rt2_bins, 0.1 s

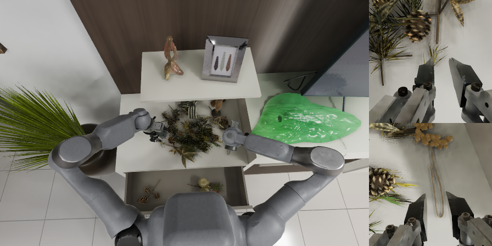R 445 -251 100, 25 -17 -95, -27 -96 10, 24. L 465 156 111, -1 -24 -97, -96 26 -5, 19. Camera 64 25 1258, 40 -1 -91, -3 -100 -1

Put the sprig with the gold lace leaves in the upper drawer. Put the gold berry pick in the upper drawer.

0 130 126 119 128 128 130 184 127 125 120 128 129 127 203
